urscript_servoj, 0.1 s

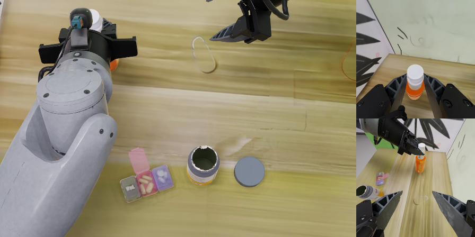R joints -1 -57 -22 -69 55 6 56, 476 -27 181, -7 64 -77, 99 10 0, 66. L joints 94 -75 -70 -115 -40 44 47, 474 164 136, 80 11 -59, 14 -99 1, 31. Camera 100 8 850, 30 2 -95, 5 -100 0
servoj([-0.0250, -0.9934, -0.3773, -1.1993, 0.9611, 0.1096, 0.9729]) # right
rq_move(52) # right
servoj([1.6330, -1.3169, -1.2176, -2.0105, -0.6960, 0.7715, 0.8214]) # left
rq_move(158) # left

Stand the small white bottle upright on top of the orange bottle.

servoj([1.6251, -1.2905, -1.2014, -1.9979, -0.7131, 0.7480, 0.8311]) # left
rq_move(88) # left
